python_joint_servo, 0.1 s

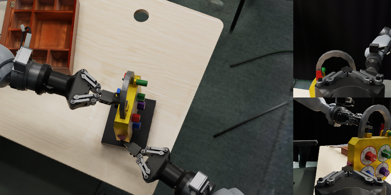R joints -39 57 -40 101 28 4 -17, 326 191 108, 23 96 -15, 97 -23 3, 0. L joints 46 -10 13 -92 -67 -24 63, 383 212 216, 17 -97 -19, -98 -18 2, 0. Camera 108 33 1015, 35 15 -92, 40 -92 0
right.servo_j([-0.687, 0.988, -0.700, 1.760, 0.493, 0.061, -0.294])
right.gripper.move(0.000)
left.servo_j([0.811, -0.172, 0.234, -1.599, -1.165, -0.411, 1.100])
left.gripper.move(0.000)

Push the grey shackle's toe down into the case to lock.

left.servo_j([0.816, -0.177, 0.239, -1.591, -1.157, -0.419, 1.096])
